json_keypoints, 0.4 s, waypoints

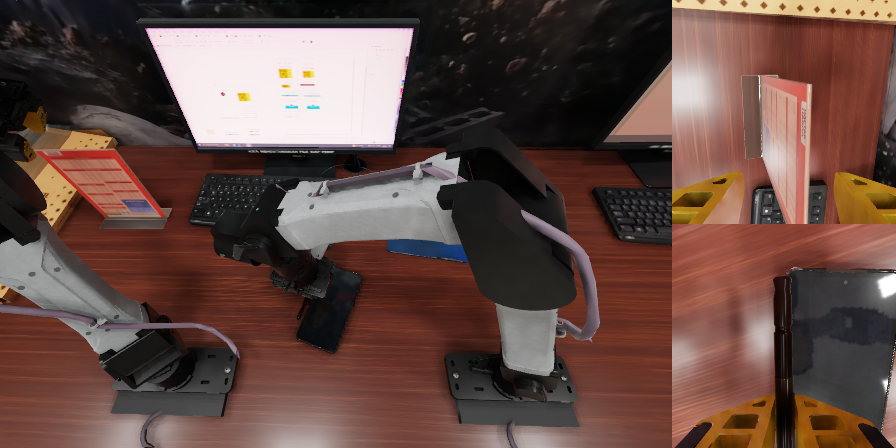R 144 55 59, 19 -12 -97, -31 -95 6, 8. L 308 532 255, 27 22 -94, 96 2 28, 45. Camera -99 -3 580, 59 3 -81, 2 -100 -2
{"right": {"points": [121.0, 69.6, 175.4, 148.6, 67.9, 57.8, 139.9, 41.5, 59.5]}, "left": {"points": [275.5, 506.0, 367.7, 339.0, 532.9, 264.3, 277.0, 531.6, 246.1]}}

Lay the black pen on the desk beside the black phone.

{"right": {"points": [83.9, 147.2, 162.5, 116.2, 147.4, 46.4, 110.3, 128.3, 46.5]}, "left": {"points": [275.7, 505.8, 367.5, 339.1, 532.8, 264.1, 277.0, 531.5, 245.9]}}
